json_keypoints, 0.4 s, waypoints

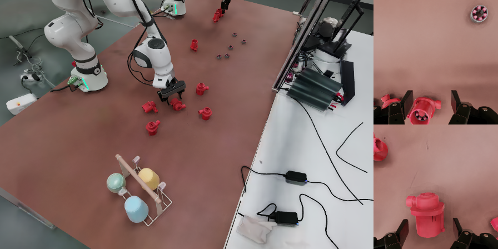R 494 -450 51, 21 9 -97, -58 -79 -20, 72. L 405 575 126, 5 9 -100, -6 -99 -9, 57. Camera 853 -1126 859, -22 56 -80, 89 44 6
{"right": {"points": [468.2, -460.4, 167.7, 520.1, -413.4, 60.0, 467.0, -485.8, 41.8]}, "left": {"points": [398.9, 564.9, 245.5, 402.7, 536.7, 122.7, 407.0, 613.7, 129.5]}}

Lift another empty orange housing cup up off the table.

{"right": {"points": [476.4, -458.0, 148.0, 530.1, -411.1, 41.0, 477.4, -483.6, 22.1]}, "left": {"points": [472.6, 520.4, 237.4, 473.1, 488.5, 115.4, 473.4, 566.0, 119.8]}}
